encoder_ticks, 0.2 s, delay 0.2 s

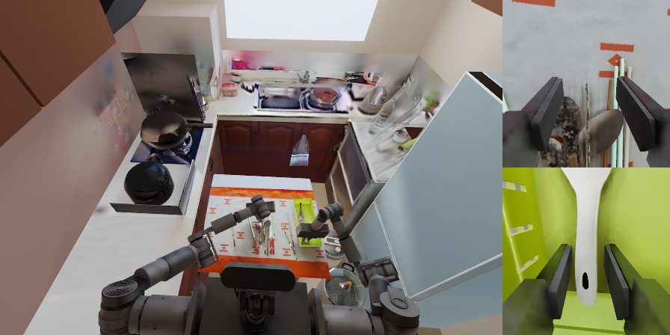R joints 141 -70 -122 -80 46 111 26, 467 -271 19, 4 11 -99, 7 -99 -10, 21. L joints -134 -113 150 -56 -14 81 -67, 597 -27 66, 32 -13 -94, 4 -99 15, 36. Camera -110 5 1261, 66 3 -75, 5 -100 0
3655,1254,660,1138,2571,3307,2349,21,526,759,3759,1412,1887,2973,1287,36

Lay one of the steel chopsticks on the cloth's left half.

3655,1254,660,1138,2571,3307,2348,19,528,758,3760,1413,1887,2973,1286,32
